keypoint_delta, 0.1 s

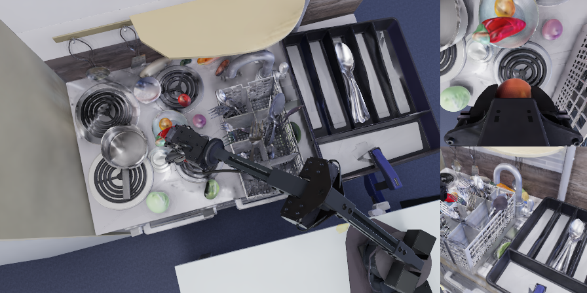R -66 898 167, 0 100 0, 87 0 49, 39. Camera 995, 0 98 20, 100 0 0

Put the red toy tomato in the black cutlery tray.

R503492497534500522466499485
